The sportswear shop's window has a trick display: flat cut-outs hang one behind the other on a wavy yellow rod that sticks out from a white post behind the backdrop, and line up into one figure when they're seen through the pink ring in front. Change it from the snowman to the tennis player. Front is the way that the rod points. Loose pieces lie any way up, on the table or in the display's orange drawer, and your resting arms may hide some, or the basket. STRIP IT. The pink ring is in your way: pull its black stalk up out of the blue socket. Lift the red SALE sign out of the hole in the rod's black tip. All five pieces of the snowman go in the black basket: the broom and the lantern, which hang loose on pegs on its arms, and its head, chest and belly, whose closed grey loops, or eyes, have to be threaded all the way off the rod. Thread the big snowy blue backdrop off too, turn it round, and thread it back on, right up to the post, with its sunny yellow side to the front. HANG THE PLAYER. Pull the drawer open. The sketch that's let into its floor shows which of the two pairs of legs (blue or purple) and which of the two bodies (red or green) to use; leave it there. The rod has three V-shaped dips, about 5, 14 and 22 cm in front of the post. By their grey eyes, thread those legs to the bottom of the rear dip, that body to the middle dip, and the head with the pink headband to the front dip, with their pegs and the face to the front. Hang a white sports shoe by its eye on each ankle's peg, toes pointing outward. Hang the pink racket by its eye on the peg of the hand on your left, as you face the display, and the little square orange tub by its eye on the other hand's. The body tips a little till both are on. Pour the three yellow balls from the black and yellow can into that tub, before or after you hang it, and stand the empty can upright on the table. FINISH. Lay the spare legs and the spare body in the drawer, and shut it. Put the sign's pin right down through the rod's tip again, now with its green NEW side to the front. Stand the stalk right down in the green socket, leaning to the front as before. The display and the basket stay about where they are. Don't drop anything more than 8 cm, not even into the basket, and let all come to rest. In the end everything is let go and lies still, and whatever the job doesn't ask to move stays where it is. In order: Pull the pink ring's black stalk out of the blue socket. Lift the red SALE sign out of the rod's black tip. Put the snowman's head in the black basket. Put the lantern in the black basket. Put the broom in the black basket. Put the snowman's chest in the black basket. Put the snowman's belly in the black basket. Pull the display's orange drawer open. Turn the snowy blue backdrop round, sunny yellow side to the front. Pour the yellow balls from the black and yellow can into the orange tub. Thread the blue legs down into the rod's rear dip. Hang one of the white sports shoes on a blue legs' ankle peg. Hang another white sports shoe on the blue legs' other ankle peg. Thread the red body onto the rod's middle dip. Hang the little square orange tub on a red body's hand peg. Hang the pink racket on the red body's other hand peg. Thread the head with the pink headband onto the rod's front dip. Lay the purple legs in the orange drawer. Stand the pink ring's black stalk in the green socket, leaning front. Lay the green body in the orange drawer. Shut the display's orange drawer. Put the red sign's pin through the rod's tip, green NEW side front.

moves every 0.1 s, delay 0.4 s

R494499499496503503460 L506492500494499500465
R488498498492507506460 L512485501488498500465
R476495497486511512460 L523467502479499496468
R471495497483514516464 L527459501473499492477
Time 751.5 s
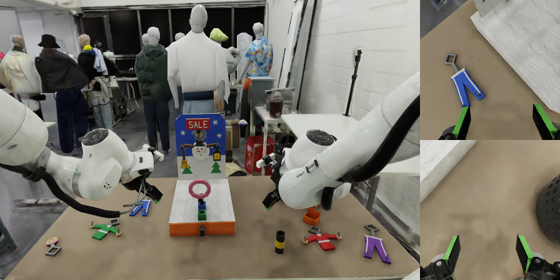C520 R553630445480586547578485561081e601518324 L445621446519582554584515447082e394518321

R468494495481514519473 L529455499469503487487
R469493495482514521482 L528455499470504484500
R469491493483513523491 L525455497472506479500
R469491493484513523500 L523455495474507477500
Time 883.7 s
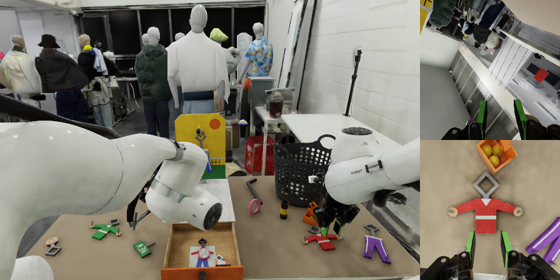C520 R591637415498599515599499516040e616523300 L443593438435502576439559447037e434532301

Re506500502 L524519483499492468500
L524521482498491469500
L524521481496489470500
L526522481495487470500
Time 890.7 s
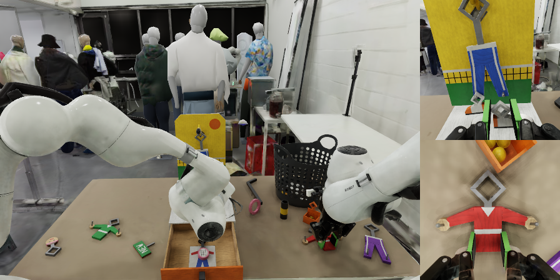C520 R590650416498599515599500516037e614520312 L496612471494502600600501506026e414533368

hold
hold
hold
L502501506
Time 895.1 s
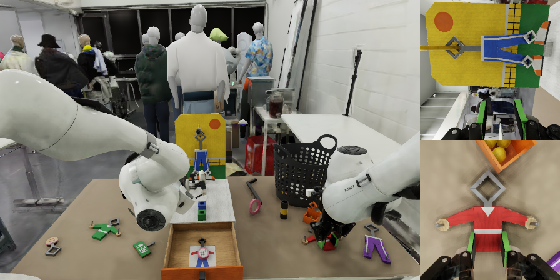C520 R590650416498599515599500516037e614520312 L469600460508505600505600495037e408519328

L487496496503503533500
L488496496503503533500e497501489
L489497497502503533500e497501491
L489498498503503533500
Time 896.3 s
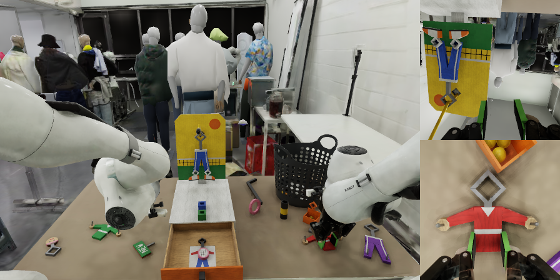C520 R590650416498599515599500516037e614520312 L453596456510510599401510509037e409521312

L494503502503502533500
L494504502503502533500
L494504503503502533500
L495505503503502534500e505501503
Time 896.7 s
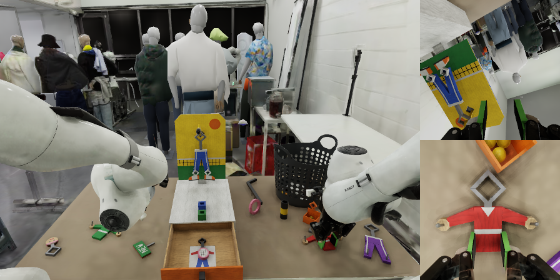C520 R590650416498599515599500516037e614520312 L449597456508511599409461512037e413522310

L495505504503501533500e505500505
L495506505503501533500
L495508506502501533500
L497507506502501533500
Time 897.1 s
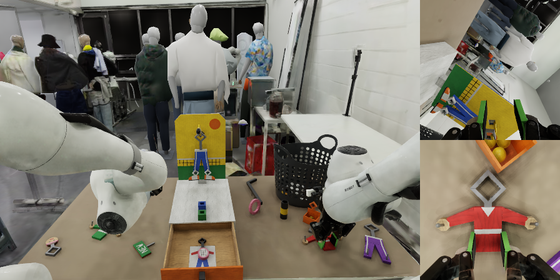C520 R590650416498599515599500516037e614520312 L446598457506511599440421512037e417523309

L497506507502501533500
L497506507503502533500
L496507507503502533500
L496508508503501533500
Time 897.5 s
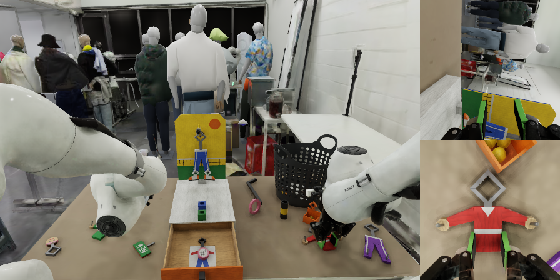C520 R590650416498599515599500516037e614520312 L444601458502511599486402511037e420523311

L496509509502500533500
L497509510502501533500e509502514
L497509510503501533500e508502515
L497510510503501532500
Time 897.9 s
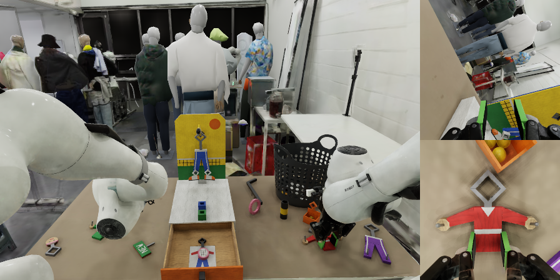C520 R590650416498599515599500516037e614520312 L441604461500509600536407508037e424524314

L497511512503500533500
L498510513503500533500
L498510513503500532500e551531499
L498511512503501532500e563544492
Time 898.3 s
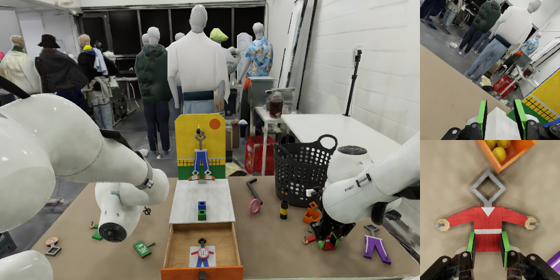C520 R590650416498599515599500516037e614520312 L439608464497506600572431506037e428526317

L501510509502501525500
L503507506501501516500
L500500505500499506500e514514498
L500499504e510511498
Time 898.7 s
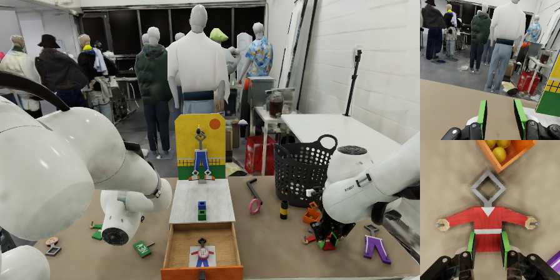C520 R590650416498599515599500516037e614520312 L436613469495500600598480505037e440532322

L504500500
L504501499
hold
L501499501
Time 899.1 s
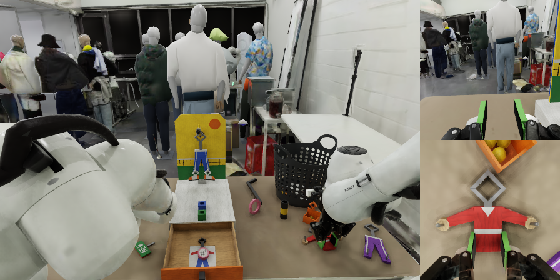C520 R590650416498599515599500516037e614520312 L435615471496499600600500504037e454543320

L502499500
hold
hold
hold
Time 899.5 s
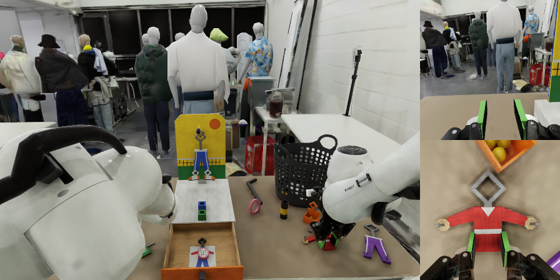C520 R590650416498599515599500516037e614520312 L436615471496499600600500504037e456545319

hold
L498497498502498493500
L495495495503496486500
L492491491505493478500e506510485
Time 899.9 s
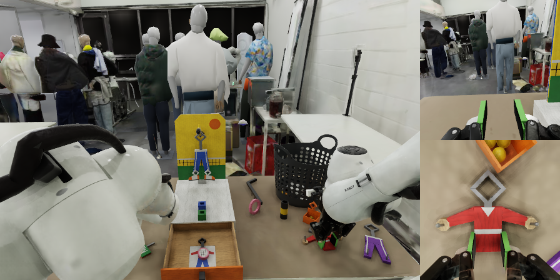C520 R590650416498599515599500516037e614520312 L436615471496499600600500504037e455545319

L490489488506491471500e507511481
L491488487507490469500
L491489487507491469500
L487488489508490469500
L489489489509491470500e489491492
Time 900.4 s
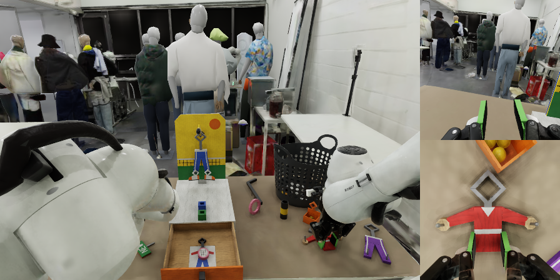C520 R590650416498599515599500516037e614520312 L434612469487495599596474511037e454544317

L491490488510491471500
L491490487510492470500
L490490488510491469500
L491490489510491470500
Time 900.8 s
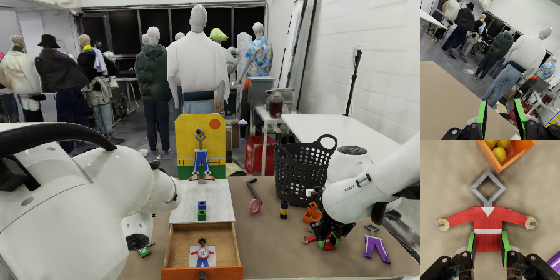C520 R590650416498599515599500516037e614520312 L430608465473493596575436517037e453543312

L492490489512491470500
L493491489513492471500
L493492490513492471500
L493492490513491471500
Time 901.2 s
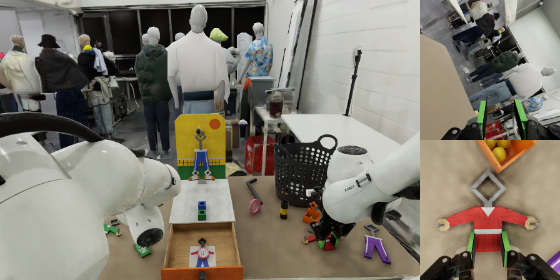C520 R590650416498599515599500516037e614520312 L426604460456495590532406511037e448539308

L494491490513491471500
L494491490513491471500
L494492490514491471500
L494493490514490472500e494499492
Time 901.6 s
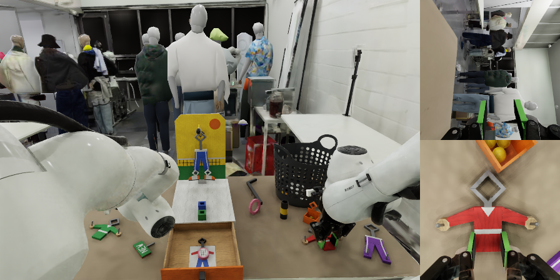C520 R590650416498599515599500516037e614520312 L422600455444501583489401493037e443536306

L495493491515489472500
L495492491515489472500
L496492491515489473500
L495492490515489473500
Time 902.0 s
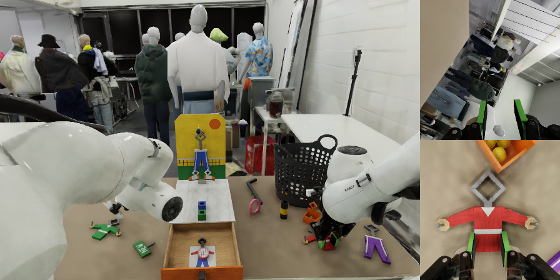C520 R590650416498599515599500516037e614520312 L420597452436509576455415473037e439534304

L496493490516488473500
L496492491516488473500
L497493491515488473500
L496493492515487474500
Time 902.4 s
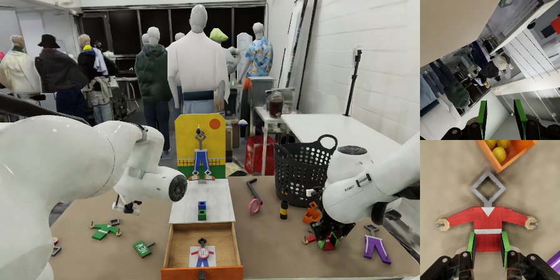C520 R590650416498599515599500516037e614520312 L417595448430522568431453445037e436533301

L497494492515487474500
L497494492515486474500
L497493491515486473500
L497493492515485474500
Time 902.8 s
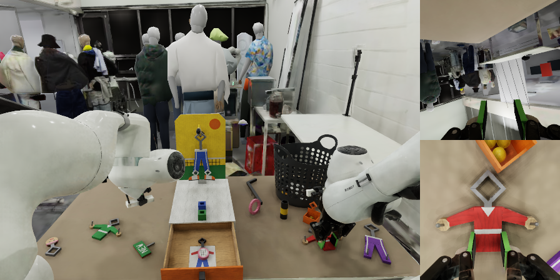C520 R590650416498599515599500516037e614520312 L415593444430536561433496426037e433533298

L498495493514485474500
L499496493514485474500
L498494493514485474500
L498495492514484474500
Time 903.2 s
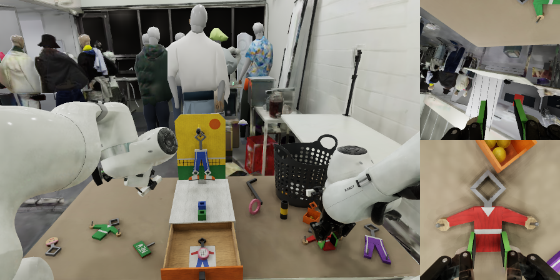C520 R590650416498599515599500516037e614520312 L414591441433548557453531418037e431533295

L498496492513483474500
L499495493512483474500
L499495493511483474500e489501490
L499495493511483474500e489501489
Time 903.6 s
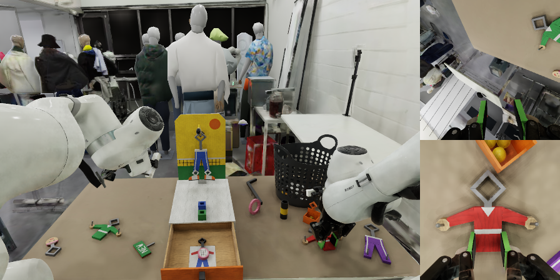C520 R590650416498599515599500516037e614520312 L412590438442562553496562422037e428533291

L499496493511483474500
L499495494511482474500
L500496494510482474500
L500496494509483473500
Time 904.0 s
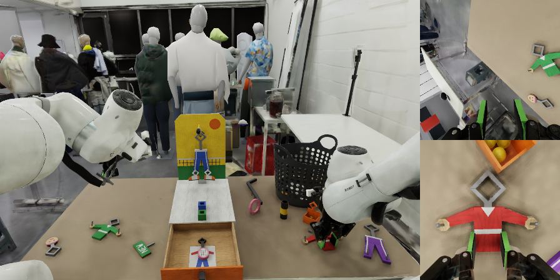C520 R590650416498599515599500516037e614520312 L412589436455573551540568438037e425534287

L500496495508483472500
L500496494508483473500
L501496495507483473500
L501496495507483473500
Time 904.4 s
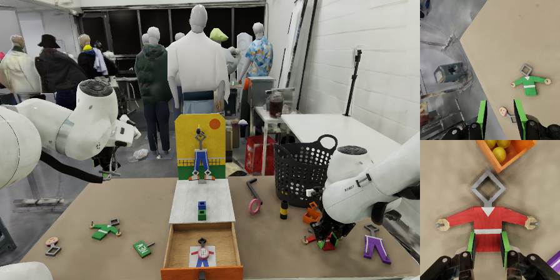C520 R590650416498599515599500516037e614520312 L411588434469579552573555460037e423535283

L500496496506487479500
L500496497504491487500
L501497498502495494500
L500497500e495501497
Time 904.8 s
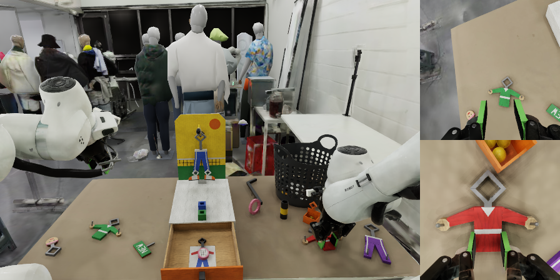C520 R590650416498599515599500516037e614520312 L411587432490582556598518491037e419537278

Le495500498
L500498500
hold
hold
